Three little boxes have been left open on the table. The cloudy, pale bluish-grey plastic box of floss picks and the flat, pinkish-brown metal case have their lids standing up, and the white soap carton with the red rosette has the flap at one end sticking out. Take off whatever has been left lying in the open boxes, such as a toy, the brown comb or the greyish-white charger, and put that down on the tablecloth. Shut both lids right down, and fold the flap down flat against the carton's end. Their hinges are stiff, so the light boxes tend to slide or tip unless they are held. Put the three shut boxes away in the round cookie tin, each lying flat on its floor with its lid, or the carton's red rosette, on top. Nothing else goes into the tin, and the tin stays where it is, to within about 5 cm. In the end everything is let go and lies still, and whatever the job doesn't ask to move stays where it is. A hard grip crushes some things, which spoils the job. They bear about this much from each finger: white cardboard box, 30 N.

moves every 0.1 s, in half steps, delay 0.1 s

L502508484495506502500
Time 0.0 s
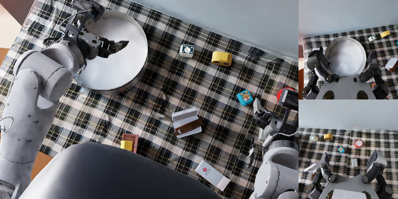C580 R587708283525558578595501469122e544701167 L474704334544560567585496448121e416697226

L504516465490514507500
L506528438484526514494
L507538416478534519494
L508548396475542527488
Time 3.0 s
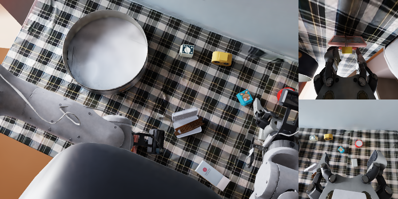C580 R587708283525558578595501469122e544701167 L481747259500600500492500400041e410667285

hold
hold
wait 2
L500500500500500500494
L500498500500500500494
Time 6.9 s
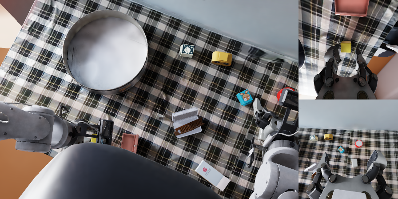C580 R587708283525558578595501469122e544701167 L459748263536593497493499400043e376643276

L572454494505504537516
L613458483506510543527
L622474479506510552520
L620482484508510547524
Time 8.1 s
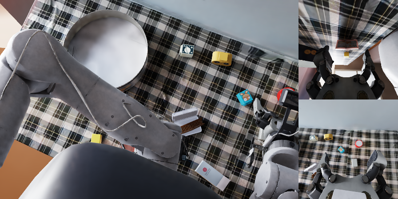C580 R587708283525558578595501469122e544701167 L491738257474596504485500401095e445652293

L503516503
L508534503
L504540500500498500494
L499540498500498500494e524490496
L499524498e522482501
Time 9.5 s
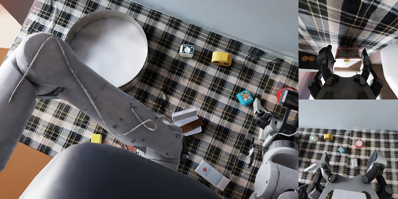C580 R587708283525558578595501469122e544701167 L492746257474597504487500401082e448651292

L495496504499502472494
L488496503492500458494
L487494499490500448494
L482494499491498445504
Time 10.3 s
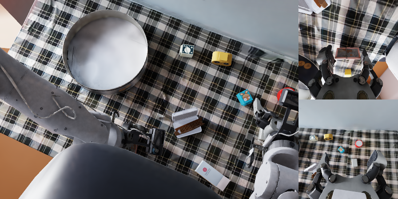C580 R587708283525558578595501469122e544701167 L492745259541591496485502401082e409645295

L478504495488496448500e397512450
L479508498490496458500
L482508499491496469500
L491504500494496485514
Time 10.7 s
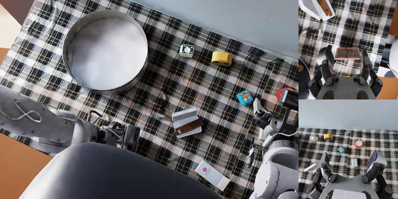C580 R587708283525558578595501469122e544701167 L489745258570571490485501401082e390647287

L496504500497498497506
hold
hold
L504498498
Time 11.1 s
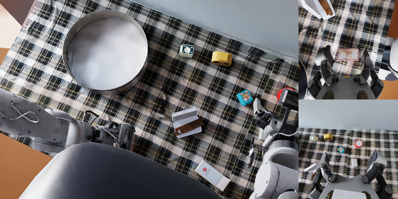C580 R587708283525558578595501469122e544701167 L488746258572568490486501401088e389647286

L504498498
hold
hold
hold
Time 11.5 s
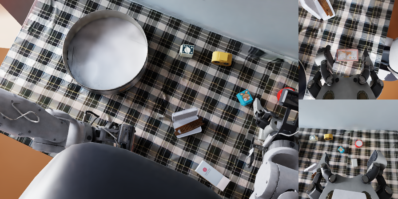C580 R587708283525558578595501469122e544701167 L488746258573568490486500401088e389647286

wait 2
L498502501502500510500
L496506502503500523500
L499504498505502537500
L501504502508504547500
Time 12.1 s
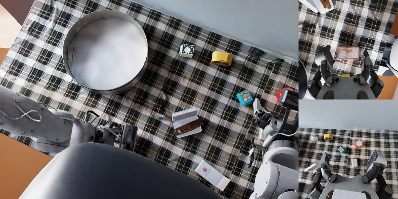C580 R587708283525558578595501469122e544701167 L486748259563577491487500401088e392647288

L506500499506504543495
L504504500506504539495
L506512499505504522493e544516511
L510518502503502507495e522520499
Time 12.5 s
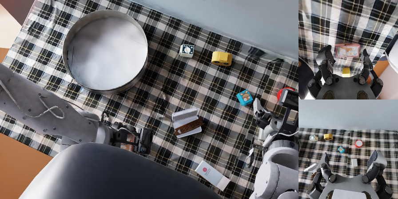C580 R587708283525558578595501469122e544701167 L485750259536593494485500401083e404647293

L499514498500500504488
L499504498499500503488
L499502498500500500488
L499502498500500500494
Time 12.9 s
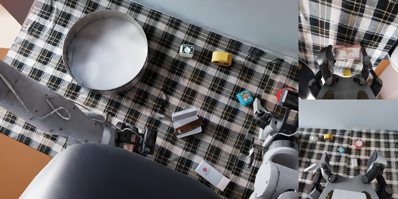C580 R587708283525558578595501469122e544701167 L486751259534594495484500401080e406648294

L499482498500500500494
L497460499500500500494
L503446501500500500504
L505448502
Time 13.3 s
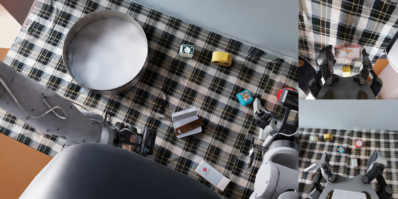C580 R587708283525558578595501469122e544701167 L485747259532594495484500401080e405647294

L507468501
L505486502
L503496501e491504495
L502496499e491506495
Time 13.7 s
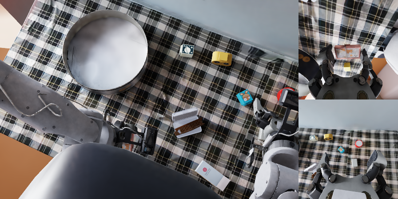C580 R587708283525558578595501469122e544701167 L485742259532594495484500401080e404644294

L501498497
L502496499
hold
hold
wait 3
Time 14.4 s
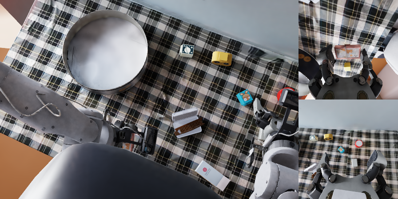C580 R587708283525558578595501469122e544701167 L486742259533594495485500401080e402644294

hold
L499478503499498498500
L499454507
L499440547502484499500
L499438581502472499500
L497458617502460499500
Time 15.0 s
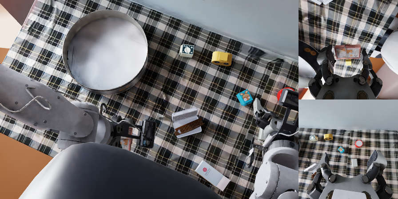C580 R587708283525558578595501469122e544701167 L485733264533594497492499400080e398640293

L494476634501454497500
L491490646504450498500e468502481
L491494646503450501500e481510487
L490498640500450500500
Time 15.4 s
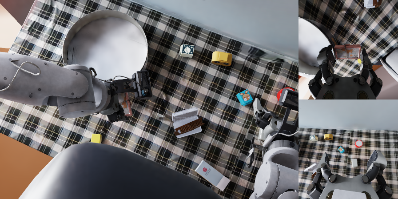C580 R587708283525558578595501469122e544701167 L483728290533594508524500403080e391637290

L488496641502452499500
L488496641502452499500
L490496640500452500500
L491508637500452500500
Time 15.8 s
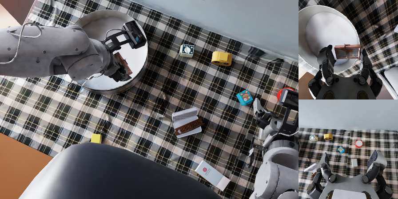C580 R587708283525558578595501469122e544701167 L480728318528594519557500418080e392638290

L492518635502454499500e541534513
L493552602500464500500e543550507
L495582572500474500500
L495588533498486501500
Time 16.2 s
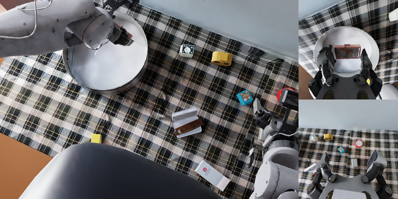C580 R587708283525558578595501469122e544701167 L479734342522594527578500437080e400644292

L499576512498494501500
L499554503
L497540499
L497520499500500500514
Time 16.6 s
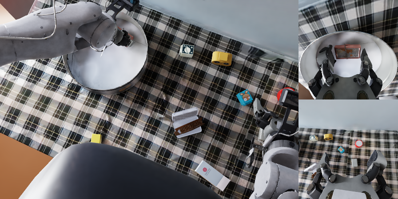C580 R587708283525558578595501469122e544701167 L479747345521594527580500440080e406651292

L499508498500500500510
L498502501500500500506
hold
hold
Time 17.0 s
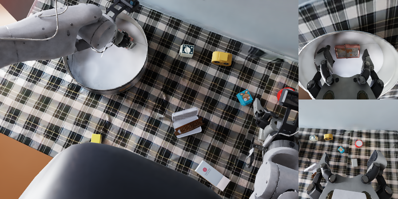C580 R587708283525558578595501469122e545701167 L479749345521594527580499440089e406652292

hold
R500504489495488502500 L499480498
R501506478490474502500 L501458497501502502500
R512508458482458499500 L517430484499516503500
R512514444474444501500 L526416471497526503500
R524516435470440496500 L545432447493544505505
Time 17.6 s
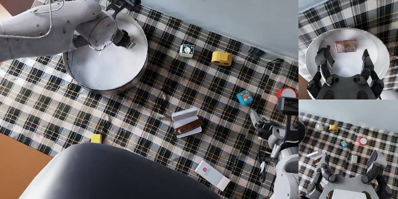C580 R584710277502566575600502496122e554698164 L480740342521595524576500435089e404648293

R525516434470436491500e641430464 L558456428491560510505
R525518432470436487500e644410460 L565480414493568514507
R527524427470434481500 L568492413495572513505e553506511
R522520431473436479500 L566498412496572515507e561514510
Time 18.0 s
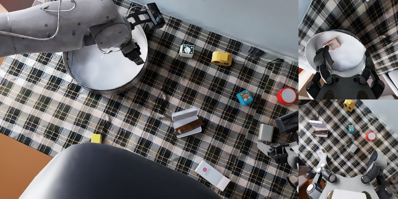C580 R585713264473580554590501544122e578685159 L491732327520598509540500408096e410643296

R521518438476440480500e591400493 L570500410496568515505
R515514454482456484500e573408492 L568498413500568515507
R521512462485472485500 L567498414503570516505
R510506483493486494500 L565500414505570515507
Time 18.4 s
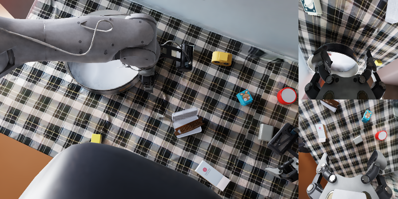C580 R587716253466589530567500574122e594669157 L504732309510599499489500401104e425644298

R507502495 L567500415506570515505
Re521462493 L565500414509570516507
Re525452491 L567498414511570515505
R512504492 L565504414512570512506
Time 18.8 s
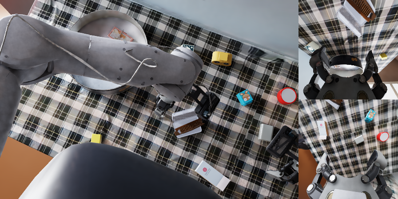C580 R587716252465590528564501577122e597664157 L518732291498600501441500419112e445644295

R507502497 L566510416513570510500
Re516464497 L553534433512556508505
Re520454496 L542552446509542505500e572508455
R510502493 L517558470504522505500e544512467
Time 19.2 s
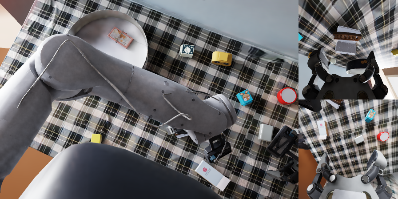C580 R587716252466590528564501577122e599660157 L530737276495599511411501454118e462645288

L506548493505508502500
L499528503
Re508478499 L498510496
Re508480499
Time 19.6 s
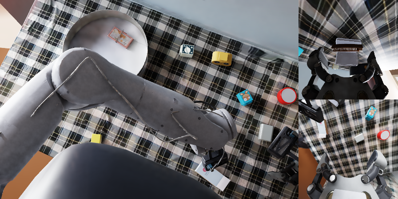C580 R588716251466590527564501577122e600657156 L532745273494599514409500460119e468647284

hold
hold
hold
hold
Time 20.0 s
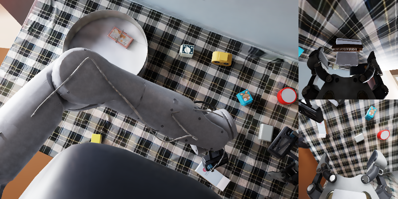C580 R588716251467590527564501577122e601656156 L532745273495599514408501460119e468647284

hold
hold
hold
hold
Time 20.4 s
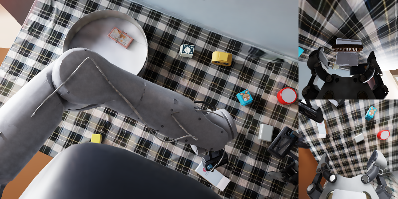C580 R588716251467590527564501577122e601655156 L532745273495599514408501460119e468648283

L501516502
L502530504498502501500
L498536501498502501494
L500532500500500500494
L499518498501500502489
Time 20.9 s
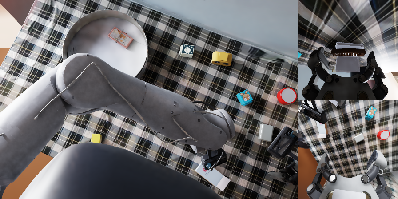C580 R588716251467590527564501577122e601655156 L532750274495599513408501460116e468650282

L500506500501500502492
L500500500500500500495
hold
hold
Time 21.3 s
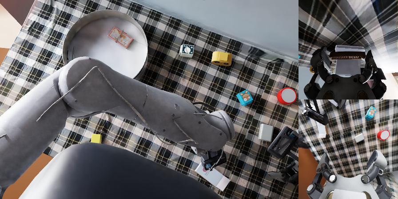C580 R588716251467590527564501577122e601655156 L532752274494599514408500460107e469651281

L497500499498500501494
L498500501498500501494
L500500500500500500488
L500500500500500500494
L501476497500500500494
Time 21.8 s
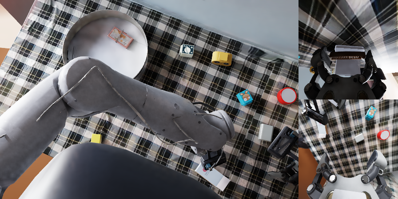C580 R588716251467590527564501577122e601655156 L532752274494599513408500461106e469651281

L501454493500500500494
L508442492501500497504
L508442492
L507466495
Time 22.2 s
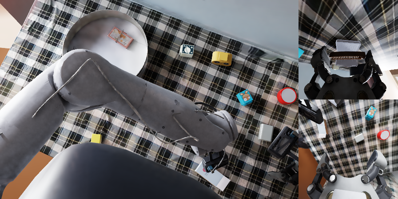C580 R588716251467590527564501577122e601655156 L532744272494599513408500460106e468647283

L506488499
hold
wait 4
L490484498
L478472495
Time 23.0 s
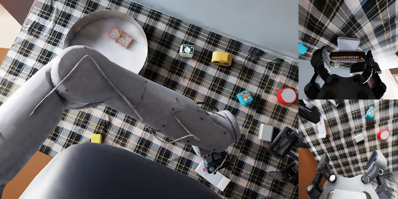C580 R588716251467590527564501577122e601655156 L532740272495599514408500460106e467645285

L441480489
L409492483
L385510479e433480541
L381520478e432486534
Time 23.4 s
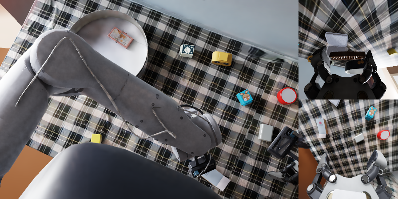C580 R588716251467590527564501577122e601655156 L519737269495599514409501460106e458642291

L386536480
L398548482
L432554484
L465554489
